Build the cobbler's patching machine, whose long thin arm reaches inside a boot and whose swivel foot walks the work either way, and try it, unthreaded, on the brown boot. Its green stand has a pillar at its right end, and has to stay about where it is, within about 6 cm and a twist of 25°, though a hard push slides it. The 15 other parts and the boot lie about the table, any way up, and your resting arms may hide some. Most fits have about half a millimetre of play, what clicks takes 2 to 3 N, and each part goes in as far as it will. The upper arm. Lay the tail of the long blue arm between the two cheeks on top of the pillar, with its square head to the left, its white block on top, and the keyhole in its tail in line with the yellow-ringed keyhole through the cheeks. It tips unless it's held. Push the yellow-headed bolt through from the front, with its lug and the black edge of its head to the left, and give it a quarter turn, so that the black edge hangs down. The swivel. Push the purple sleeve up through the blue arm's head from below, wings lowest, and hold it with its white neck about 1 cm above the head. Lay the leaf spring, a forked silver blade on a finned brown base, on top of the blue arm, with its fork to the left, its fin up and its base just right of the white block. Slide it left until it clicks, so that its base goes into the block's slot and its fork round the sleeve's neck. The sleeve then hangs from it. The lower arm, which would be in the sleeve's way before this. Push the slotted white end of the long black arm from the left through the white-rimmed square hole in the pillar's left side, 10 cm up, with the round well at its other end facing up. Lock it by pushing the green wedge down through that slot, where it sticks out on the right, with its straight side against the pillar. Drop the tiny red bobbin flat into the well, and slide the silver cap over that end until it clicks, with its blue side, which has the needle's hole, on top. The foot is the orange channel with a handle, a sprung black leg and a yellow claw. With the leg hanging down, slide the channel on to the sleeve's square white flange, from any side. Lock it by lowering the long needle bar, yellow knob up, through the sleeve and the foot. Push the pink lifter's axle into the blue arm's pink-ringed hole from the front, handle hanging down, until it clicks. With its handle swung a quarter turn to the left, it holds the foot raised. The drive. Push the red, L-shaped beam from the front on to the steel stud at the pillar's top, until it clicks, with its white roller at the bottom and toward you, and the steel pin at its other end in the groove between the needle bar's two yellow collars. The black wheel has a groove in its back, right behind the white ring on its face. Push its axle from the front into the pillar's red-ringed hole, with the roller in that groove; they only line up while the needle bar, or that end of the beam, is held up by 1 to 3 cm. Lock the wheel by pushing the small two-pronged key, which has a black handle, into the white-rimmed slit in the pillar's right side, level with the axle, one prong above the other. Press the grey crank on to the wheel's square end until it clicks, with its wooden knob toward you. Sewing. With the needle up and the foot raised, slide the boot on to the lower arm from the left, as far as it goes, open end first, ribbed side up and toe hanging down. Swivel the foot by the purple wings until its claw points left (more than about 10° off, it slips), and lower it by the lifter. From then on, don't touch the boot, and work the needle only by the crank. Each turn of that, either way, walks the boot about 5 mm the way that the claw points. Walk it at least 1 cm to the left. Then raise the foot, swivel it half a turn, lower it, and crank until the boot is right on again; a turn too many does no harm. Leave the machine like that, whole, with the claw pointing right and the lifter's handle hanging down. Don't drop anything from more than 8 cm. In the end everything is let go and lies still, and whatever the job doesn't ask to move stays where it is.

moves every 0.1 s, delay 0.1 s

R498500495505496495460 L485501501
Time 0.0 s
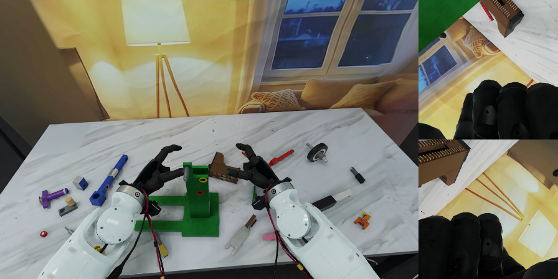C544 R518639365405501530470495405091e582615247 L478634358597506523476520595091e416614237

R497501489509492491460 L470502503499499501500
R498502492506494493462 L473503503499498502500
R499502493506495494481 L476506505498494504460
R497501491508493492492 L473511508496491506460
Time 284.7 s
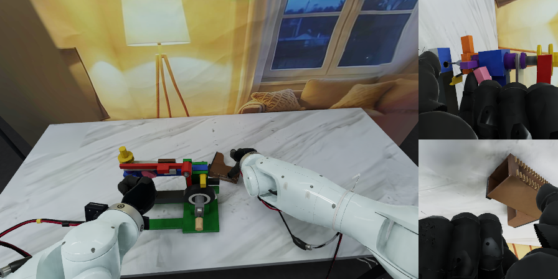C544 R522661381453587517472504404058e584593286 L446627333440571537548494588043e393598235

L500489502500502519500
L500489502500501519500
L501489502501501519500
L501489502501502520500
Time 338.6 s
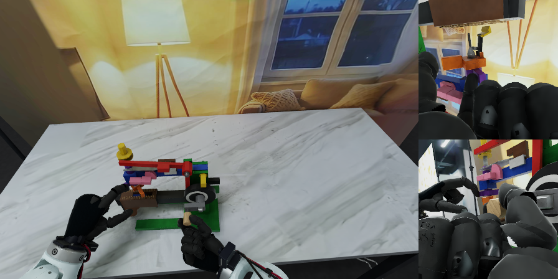C544 R483636321473454585590456505015e572618223 L441636334578542547484441579045e390595223

L488495513485509494500
L490494517485509495500
L495494519485509494500
L498493519486509494500
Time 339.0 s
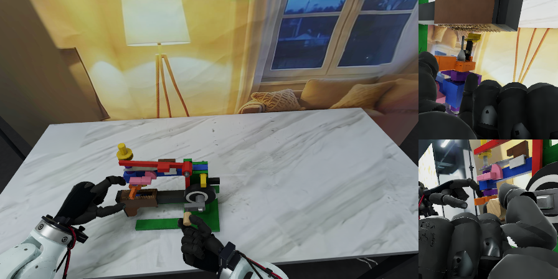C544 R483636321473454585590456505015e572618223 L437635340588541524491466594045e387591228

L503494516487509495500
L504495514489507496500
L505496511491506496500
L503497506495503497500
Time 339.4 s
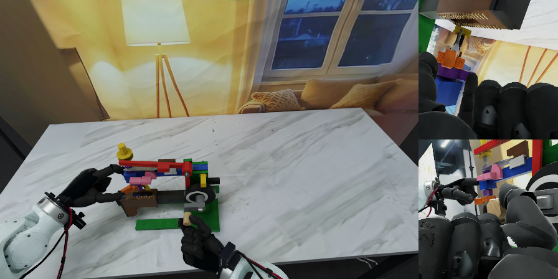C544 R483636321473454585590456505015e572618223 L438633345593536507499483599045e386590235

L504498505496503498500
L506499504494504498500
L507498505493504497500
L507498505493504497500
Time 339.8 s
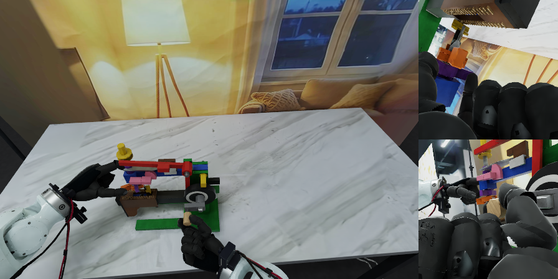C544 R483636321473454585590456505015e572618223 L440633346594533500503491600045e387591238

L505498504495503498500
L503498502
Le503505500
Le503505499
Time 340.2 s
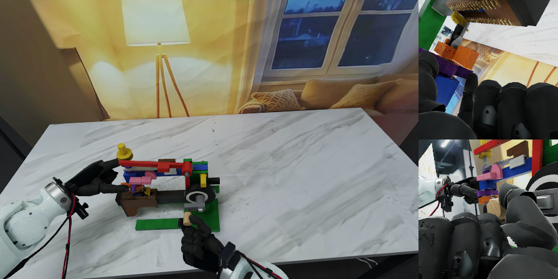C544 R484636321473454585590456505015e572618223 L441632347595531496505496600045e387591240

hold
hold
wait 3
L488497502
L477494503
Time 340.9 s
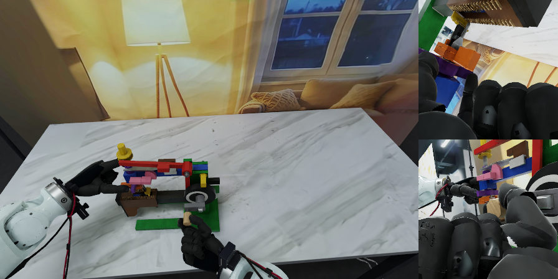C544 R484636321473454585590456505015e572618223 L441632347595531496506495600045e387591239

L473492498503495499500
L479492490506490498500
L492499479507487497500
L501501474508485496500
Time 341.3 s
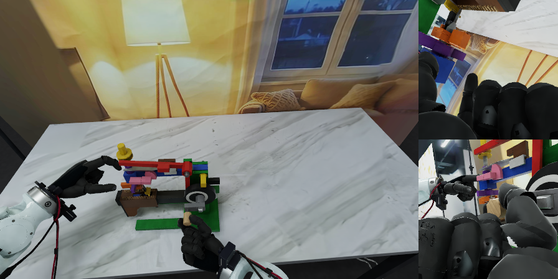C544 R484636321473454585590456505015e572618223 L432628346596529507496488599045e385589234

L506503471507485496500
L507502472507486496500e506506464
L508500473507485496500e511510464
L508498475507484495500
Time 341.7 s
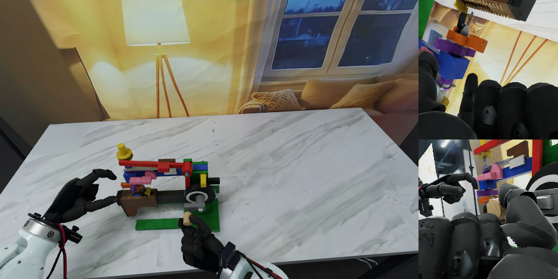C544 R484636321473454585590456505015e572618223 L435628335592521534471475592045e387589220

L514491478507484496500
L518486481506483497500
L526476486504484497500
L531471490502485497500
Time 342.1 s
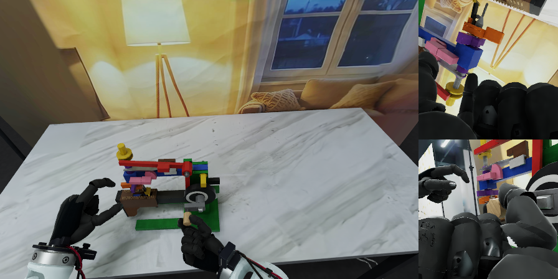C544 R484636321473454585590456505015e572618223 L440623329583515554452469582045e393593210

L529473493502489497500
L523479494501492497500
L512490497500495499500
L505496499e507504496
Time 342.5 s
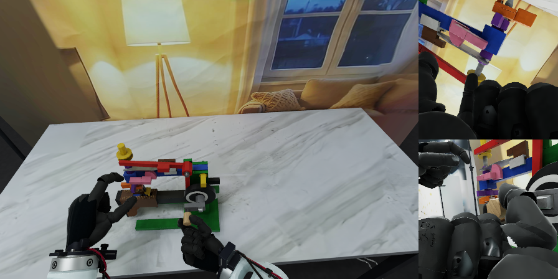C544 R484636321473454585590456505015e572618223 L450613327573512567439468572045e400598205

hold
hold
hold
hold
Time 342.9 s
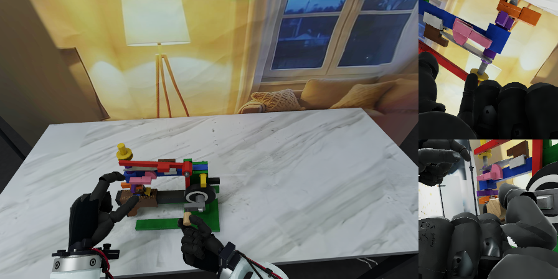C544 R484636321473454585590456505015e572618223 L450614327573512567439468572045e402600205

L503510507
L507518514
L507523516500500499500
L505522515501501498500
L501521509501500497500
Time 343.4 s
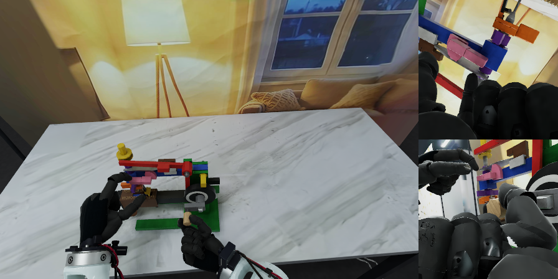C544 R484636321473454585590456505015e572618223 L452621332574511567439469573045e405604209

L498520504502500496500
L501522501501500496500
L503523501500500496500
L504513501
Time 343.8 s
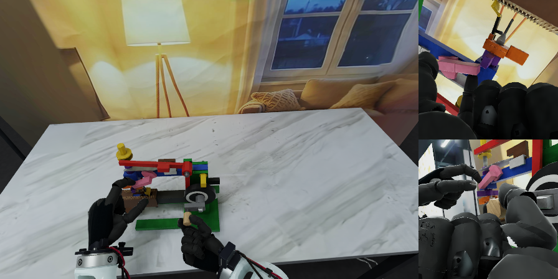C544 R484636321473454585590456505015e572618223 L452628333574505567437470572045e409607211

L505511501500500498500
L507510501501500497500
L508510500
L506506500
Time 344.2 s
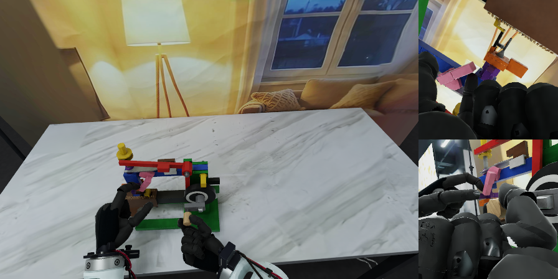C544 R484636321473454585590456505015e572618223 L455633333574502567436471572045e412610213

L505504500501500499500
L506504500501500498500
L507505501
L508504501501501498500
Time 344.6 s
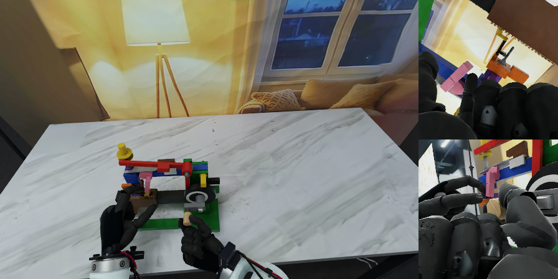C544 R484636321473454585590456505015e572618223 L457634333574500567436472571045e415611214

L508503500
L505503500
L502501500
hold
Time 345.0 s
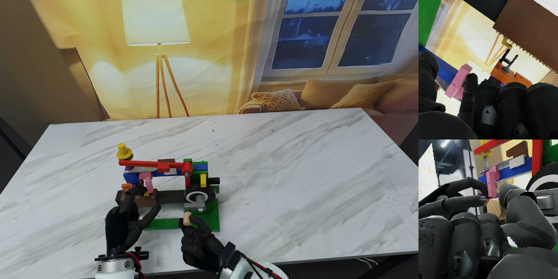C544 R484636321473454585590456505015e572618223 L458635334575499566436472572045e416612214

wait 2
L496500494
L492500488
L490501487
L492501490
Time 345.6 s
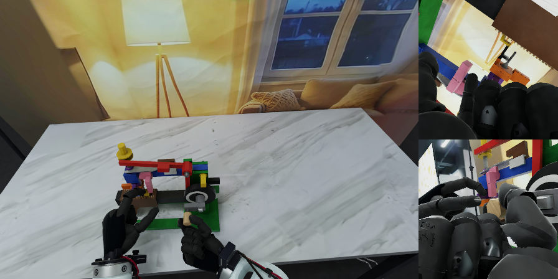C544 R483636321473454585590456505015e572618223 L457635330575498566436472572045e414611212

L493501492
L494501492
L494501493
L494500494
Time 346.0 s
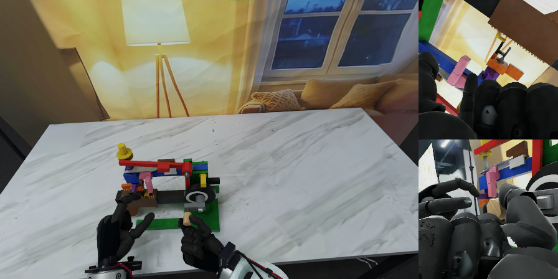C544 R483636321473454585590456505015e572618223 L455635327575498566436472572045e413609210

L494500494
L495500495
L496501497
L498500499
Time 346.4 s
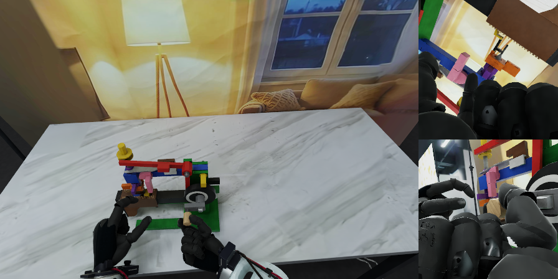C544 R483636321473454585590456505015e572618223 L454635325575498566436472572045e411608208

hold
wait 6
R502494501500499500490 L493499491495501502500
R504489501 L486497483490503504500
R512482501 L483496477488504506500
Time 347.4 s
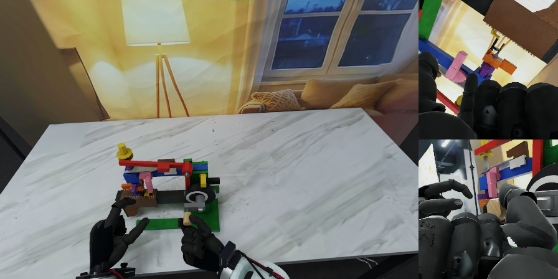C544 R484635321472455584590456507015e573617223 L451635322576505565438476574045e407603205

R519478501 L483495476487504506500
R528485502 L486496479489504505500
R531494502 L489496483492503504500
R530506501 L495499491496502502500
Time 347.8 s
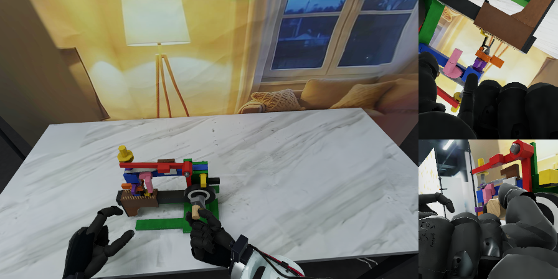C544 R491628321472454584590457506014e577616221 L445633315578518560442483580045e397593200

R528515500 L499500497
R520523500
R514528500
R502529501
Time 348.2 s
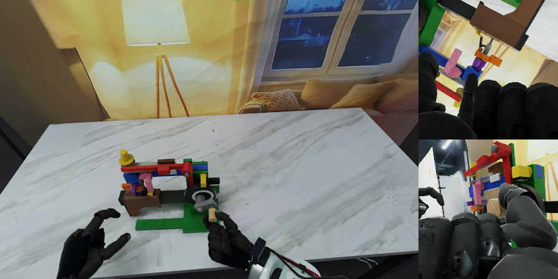C544 R500634321472454584590457506014e582614221 L445633313578520559443485581045e395589199

R494531501
R483526501
R476521500
R472509499
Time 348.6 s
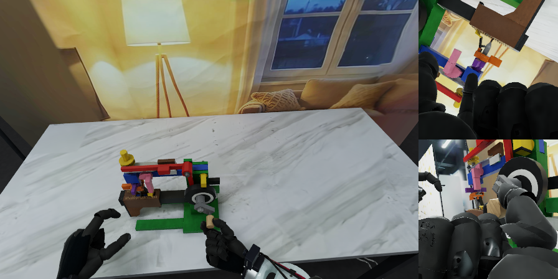C544 R496644322473454584590456505014e577617224 L445633313578520559443485581045e395589199

R470500499
R473487499
R476478499
R487471499
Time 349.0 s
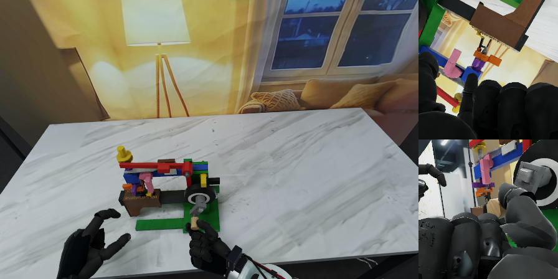C544 R487643321472455585589455506014e573618225 L445633313578520559443485581045e395589199

R496467500
R509468501
R519472501e509495488
R527486501e512494489
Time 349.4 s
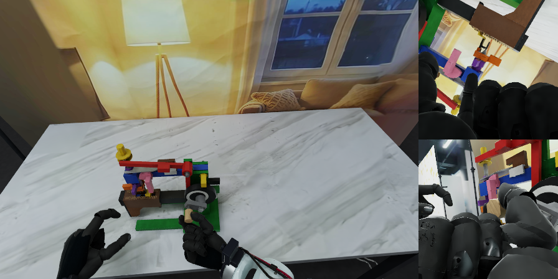C544 R487630321471454584590456507014e574617222 L445633313578520559443485581045e395589199

R531494501
R530507501
R528515501
R520523500
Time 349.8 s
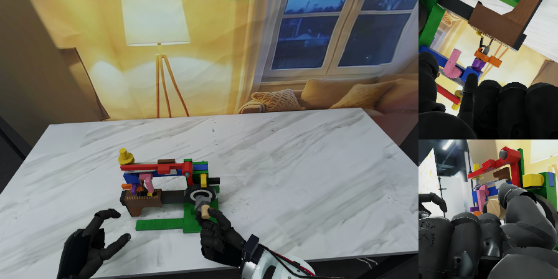C544 R498630321472454584590457506014e579615220 L445633313578520559443485581045e395589199

R514529500
R502530500
R494531501
R483526500
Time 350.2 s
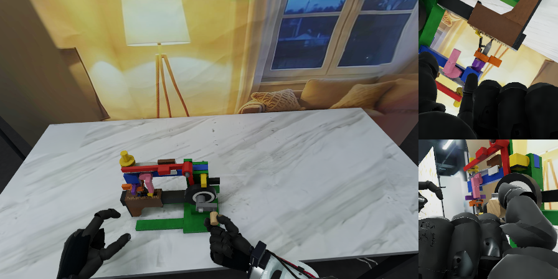C544 R500640322472453584590457505014e578616222 L445633313578520559443485581045e395589199

R476521500
R471509499
R469500499
R473488499
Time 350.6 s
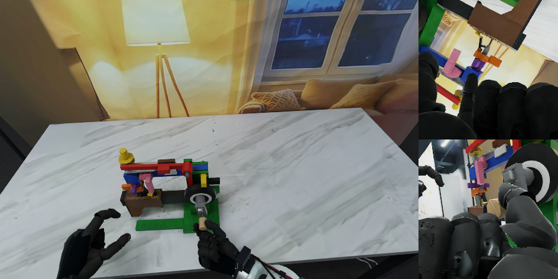C544 R490645321472454585589456505014e573618224 L445633313578520559443485581045e395589199

R477479499
R488471499
R496467500
R509468501
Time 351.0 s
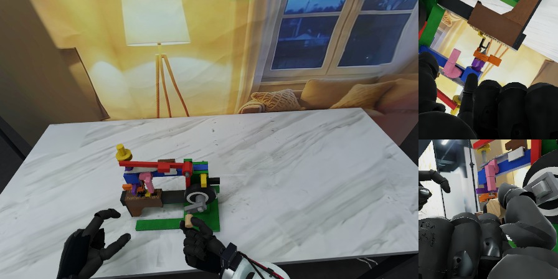C544 R484636320471455585589455507014e571618222 L445633313578520559443485581045e395589199

R519472502
R527486501
R531495501
R530507501e512495494
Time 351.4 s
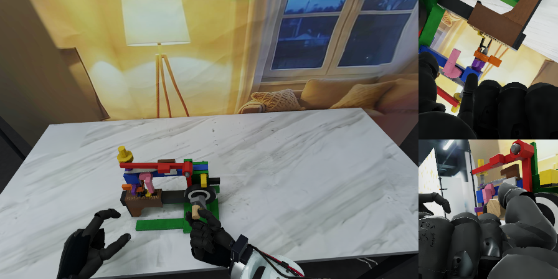C544 R492628321472454584590457506014e576616220 L445633313578520559443485581045e395589199

R528515501e509496496
R521524500
R514529500
R502530500
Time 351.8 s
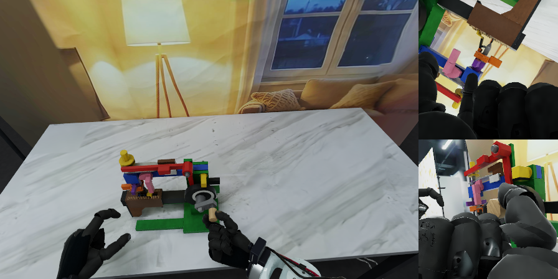C544 R501635321472454584590457506014e578615220 L445633313578520559443485581045e395589199

R493530501
R483526500
R476521500
R472509499
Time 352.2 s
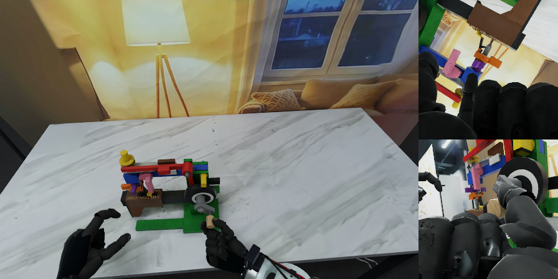C544 R497643322473453584590456505014e575617222 L445633313578520559443485581045e395589199

R472500499
R480497499
R485492499
R488489499
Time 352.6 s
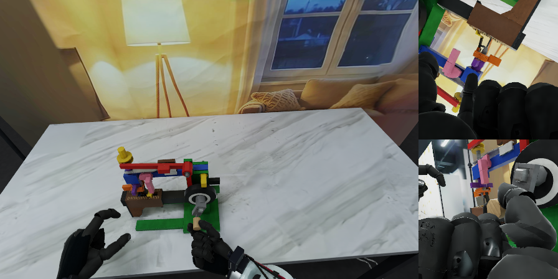C544 R488644321472455585589456506014e570618223 L445633313578520559443485581045e395589199

R489487499
R491488500
R493490500
R496490500
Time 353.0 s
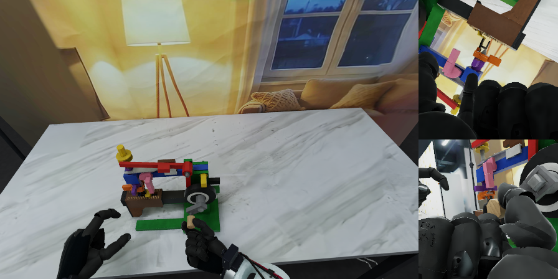C544 R485640321472455584589455506014e569618222 L445633313578520559443485581045e395589199

R498490500
R499490500
R499489501
R500492501
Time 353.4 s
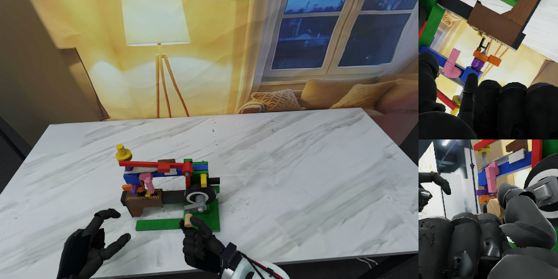C544 R484638321471455584589455506014e569618222 L445633313578520559443485581045e395589199

R501496501
R501499501
R501498501
R501498501
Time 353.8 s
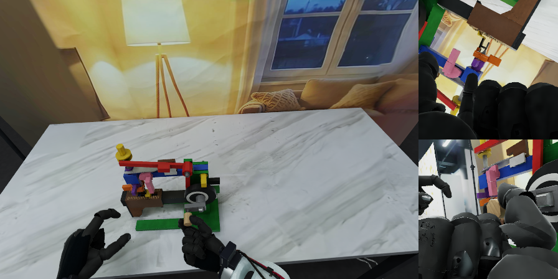C544 R484637321472454584590456506014e569618222 L445633313578520559443485581045e395589199

R501499501
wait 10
R501500500500500500514 L492498489500500500526
R500500500500500500514 L485496478500500500526
R499497496500500500532 L480496470499500500513
R496496491500500500524 L479496468
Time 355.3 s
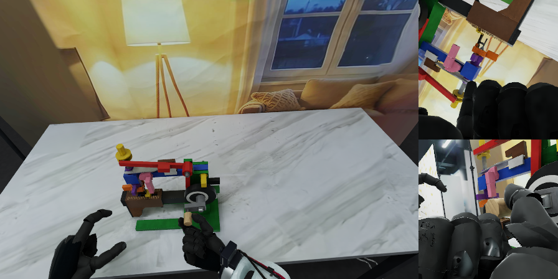C544 R484636321473454584590456505027e569618221 L441632308578520559443484581068e393584197

R494497488499499500512 L482497473
R501507483 L482497473
R509514478 L480495471
R507515483 L488498480
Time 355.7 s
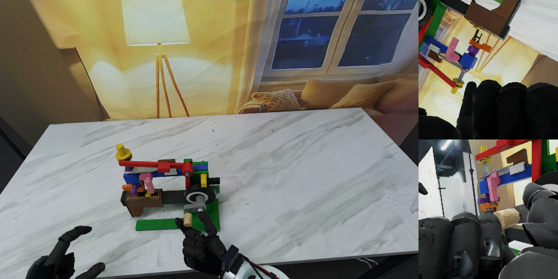C544 R486635318474453584590458504044e570617218 L434630297578519559443484581069e389573193

R510511480499498498525 L493500487
R515507473500498499525 L493497488
R513508475499499499513 L493498490
R512504474 L497500495
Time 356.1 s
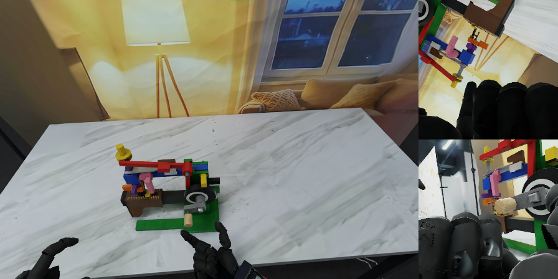C544 R492638311473453584590457505067e576614213 L430629291578520559443485581069e388567192

R515498469
R515499468
R512499472
R510499476
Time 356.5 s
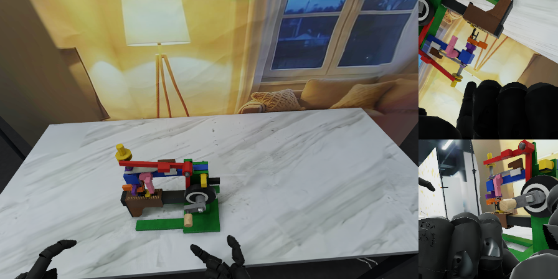C544 R499637301474454585590457504068e582609206 L430629291578520559443485581069e388566192

R508500479
R505500483
R504501486
R502501488
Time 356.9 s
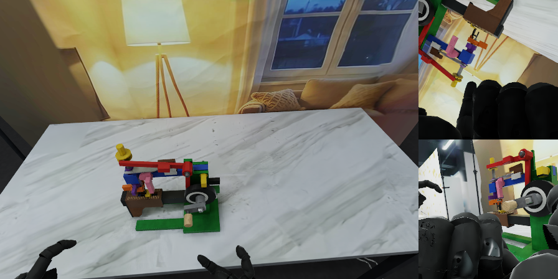C544 R504636295474454585590457504068e586604202 L430629291578520559443485581069e388566192

R501501489
R501501489
R502501489
R501501490
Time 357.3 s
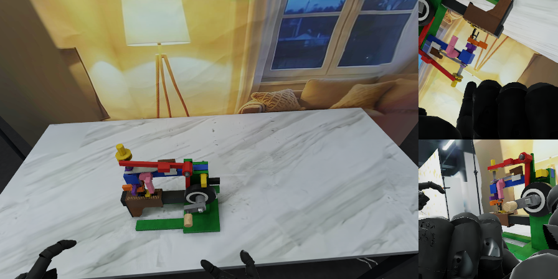C544 R505635293474454585590457504068e588603201 L430629290578520559443485581069e388566192

R500501492
R498502494
R497502495
R497502496
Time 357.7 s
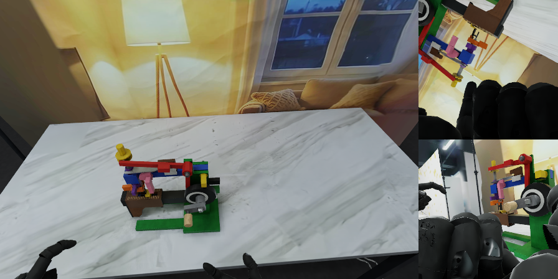C544 R506635291473454585590457505068e589601200 L430629290578520559443485581069e388566192

R497502496
R497502496
R497502496
R498501497
R499501499
hold
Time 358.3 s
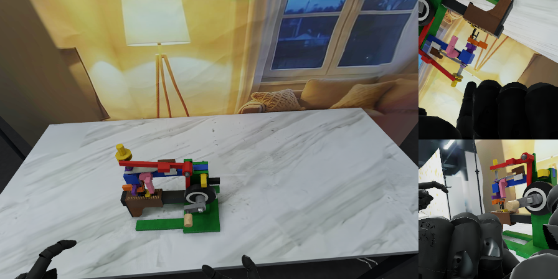C544 R506635290472454585590456506068e589601200 L430629290578520559443485581069e388566192

hold
hold
hold
hold
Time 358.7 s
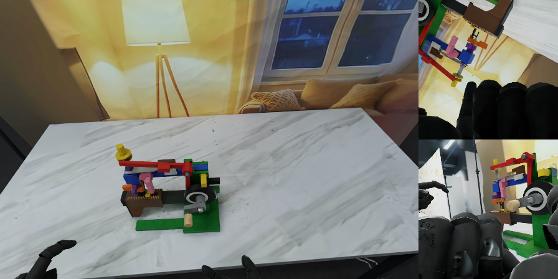C544 R506635290472454585590456506068e589601200 L430629290578520559443485581069e388566192

hold
hold
hold
hold
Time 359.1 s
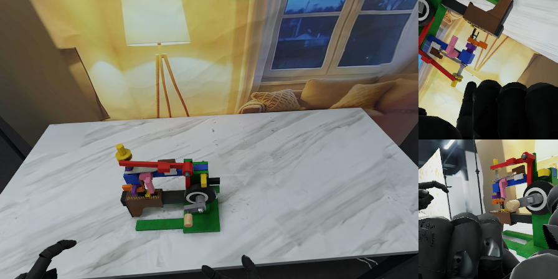C544 R506635290472454585590456506068e589601200 L430629290578520559443485581069e388566192

hold
hold
hold
hold
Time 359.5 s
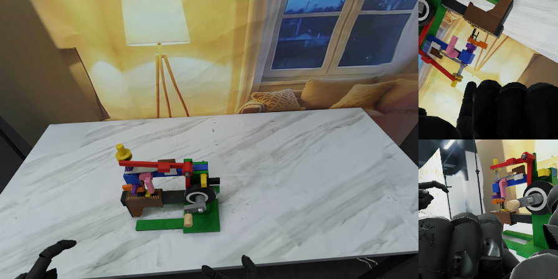C544 R506635290472454585590456506068e589601200 L430629290578520559443485581069e388566192

done
